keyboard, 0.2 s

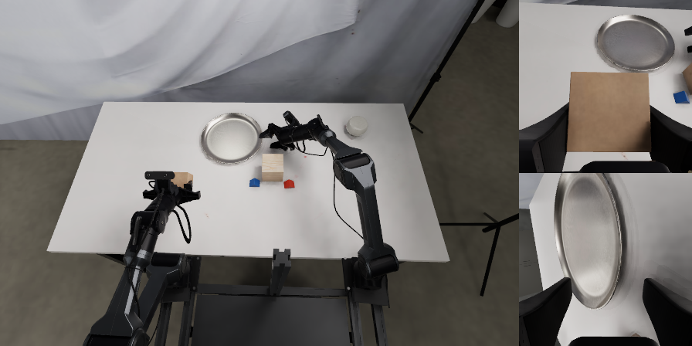R 13 939 655, -79 59 20, 58 81 -10, 68. L -267 781 383, 5 64 77, 100 -2 -5, 59. Camera 994, -2 88 47, 100 2 0

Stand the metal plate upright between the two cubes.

R> f1 w1 k1 e1 x1 L> r1 s1 i1 x18
